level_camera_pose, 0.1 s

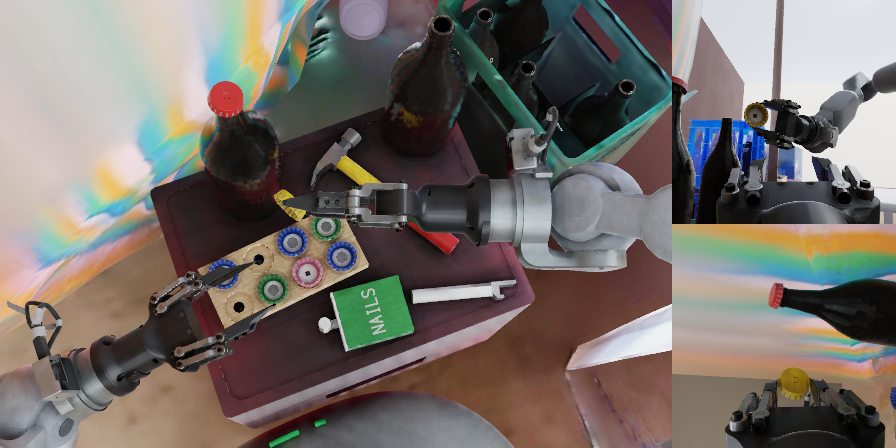R -39 805 247, -100 3 3, 4 98 18, 35. L -85 871 176, 86 -30 41, 42 -5 -91, 50. Camera 1389, 0 96 27, 100 0 0
R490701312400503503504598518035 L479718294586470541542495409050

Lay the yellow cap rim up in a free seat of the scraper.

R484708304400494504494600499000 L472717295582459540542495409050
